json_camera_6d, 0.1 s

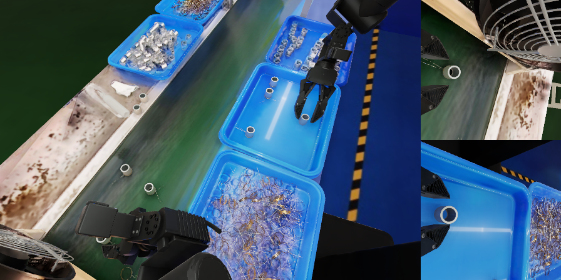R 298 -72 711, -24 94 25, -94 -29 17, 39. L -221 217 501, -71 31 64, 9 -85 51, 39. Camera 596, 0 -52 -85
{"right": {"position": [0.298, -0.072, 0.711], "rotation": [-0.233, 0.197, -0.952, -0.941, -0.292, 0.170], "gripper": 0.039}, "left": {"position": [-0.221, 0.217, 0.501], "rotation": [-0.702, -0.422, -0.574, 0.091, -0.853, 0.515], "gripper": 0.039}}

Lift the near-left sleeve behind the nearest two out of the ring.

{"right": {"position": [0.299, -0.071, 0.711], "rotation": [-0.235, 0.197, -0.952, -0.941, -0.293, 0.171], "gripper": 0.040}, "left": {"position": [-0.223, 0.217, 0.501], "rotation": [-0.700, -0.425, -0.574, 0.093, -0.851, 0.516], "gripper": 0.040}}
